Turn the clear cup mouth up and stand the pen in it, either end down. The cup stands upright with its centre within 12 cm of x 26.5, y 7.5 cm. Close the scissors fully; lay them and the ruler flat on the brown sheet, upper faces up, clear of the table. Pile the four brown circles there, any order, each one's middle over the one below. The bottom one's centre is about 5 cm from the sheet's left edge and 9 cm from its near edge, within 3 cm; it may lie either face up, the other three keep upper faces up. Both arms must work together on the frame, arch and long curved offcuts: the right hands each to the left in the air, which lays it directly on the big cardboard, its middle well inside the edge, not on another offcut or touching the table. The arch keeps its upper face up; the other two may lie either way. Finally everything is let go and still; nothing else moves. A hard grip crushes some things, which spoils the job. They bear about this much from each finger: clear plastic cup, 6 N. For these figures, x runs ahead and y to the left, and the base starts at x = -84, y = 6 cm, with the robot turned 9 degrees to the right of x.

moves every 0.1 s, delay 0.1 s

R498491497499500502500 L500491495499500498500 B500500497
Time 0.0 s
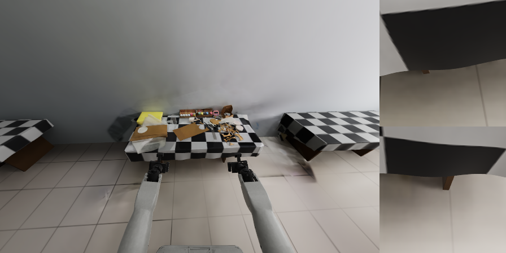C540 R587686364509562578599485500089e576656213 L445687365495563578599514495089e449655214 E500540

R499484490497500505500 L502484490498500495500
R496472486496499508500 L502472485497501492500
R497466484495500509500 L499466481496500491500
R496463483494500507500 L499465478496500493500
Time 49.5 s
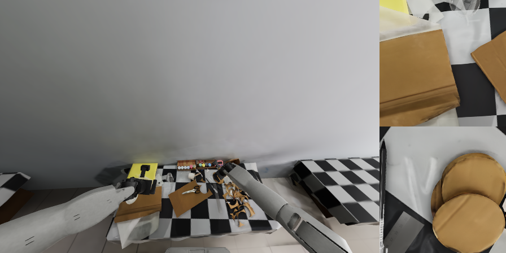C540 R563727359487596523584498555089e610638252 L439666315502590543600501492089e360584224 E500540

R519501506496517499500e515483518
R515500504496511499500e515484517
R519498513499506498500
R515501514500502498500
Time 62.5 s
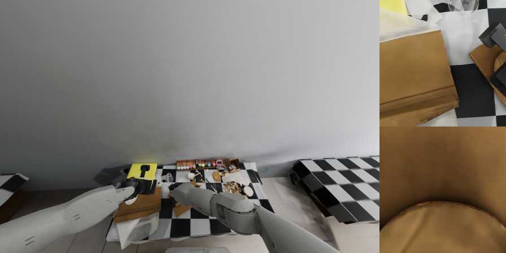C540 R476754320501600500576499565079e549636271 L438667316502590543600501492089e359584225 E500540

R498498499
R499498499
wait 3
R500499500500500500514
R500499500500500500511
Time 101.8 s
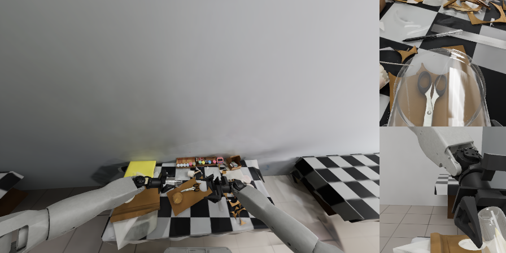C540 R520664309403480489489499599088e625640226 L477685325588543522529491405057e375600242 E500540

L512483476506504483500e500509485
L511483476506505483500e501511486
L512485475505504483500
L512486474505505483500
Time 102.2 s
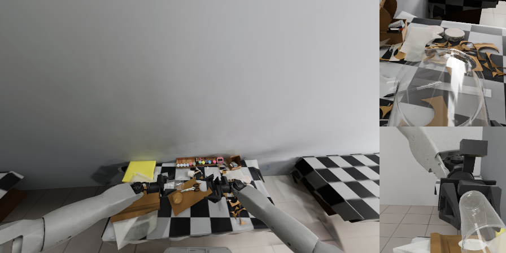C540 R520664309403480489489499599088e625640226 L481675316597515519520495402057e375602237 E500540

L512485475506505483500
L514484476506504483500
L515484477506504483500
L509491486503503490500e506515491
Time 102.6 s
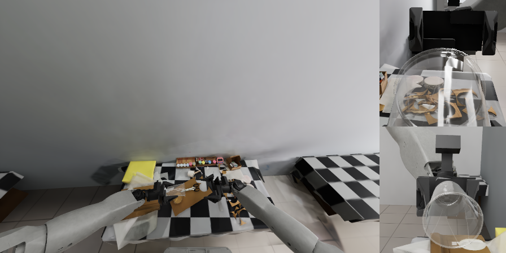C540 R520664309403480489489499599088e625640226 L486667305599490512512500401057e376606234 E500540

L503499496501501497500e504510493
L500503500
L501505497
L499502500
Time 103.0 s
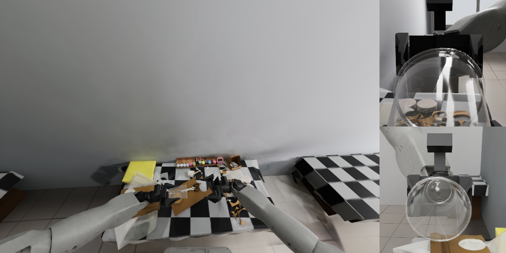C540 R520664309403480489489499599088e625640226 L489666304598486511511500401057e378609233 E500540

L499502500
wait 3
R489501498500500501495
R478501497500500501495
R466500495
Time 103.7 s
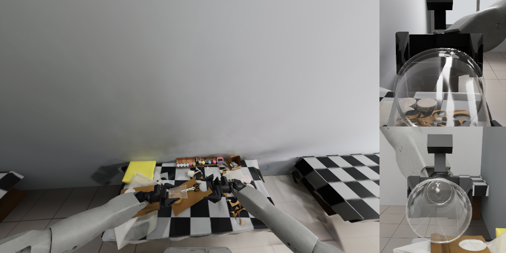C540 R517664309403480490489499599084e623641226 L488666304598486511511500401057e378609233 E500540

R460498494
R466496496
R469497498
R472499499
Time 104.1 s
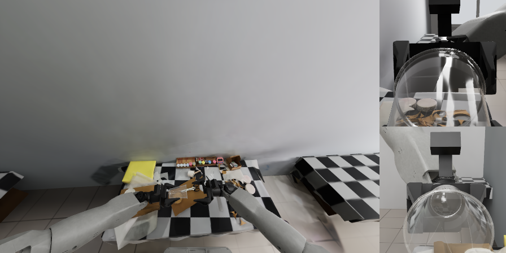C540 R505664305403479489489500599084e618644226 L488666304598486511511500401057e378609233 E500540

R480499501
R483499501
R484501500
R485501500
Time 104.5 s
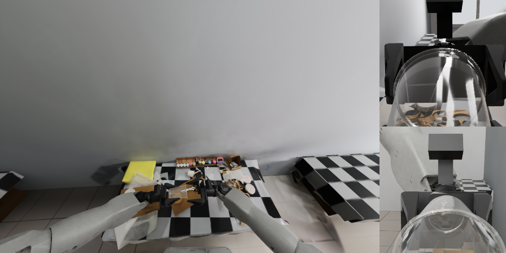C540 R496664304403479489489500599084e613646227 L488666304598486511511500401057e378609233 E500540

R490501501
R492501502e491505499
R493502502
R491501501
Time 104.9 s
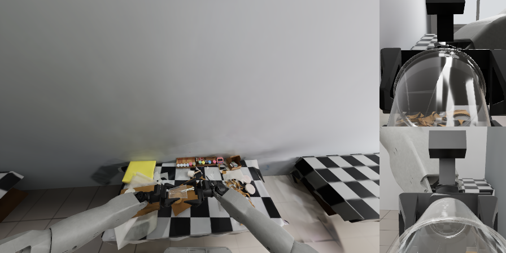C540 R493663305403479489489499599084e610647227 L488666304598486511511500401057e378609233 E500540

R491501500
R491502500
R492502501
R494502501
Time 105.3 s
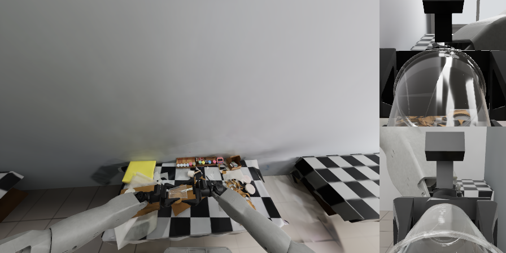C540 R490664304403479489489499599084e608648227 L488666304598486511511500401057e378609233 E500540

R497502501
R499502501
R500502502
R500502502
R500502501
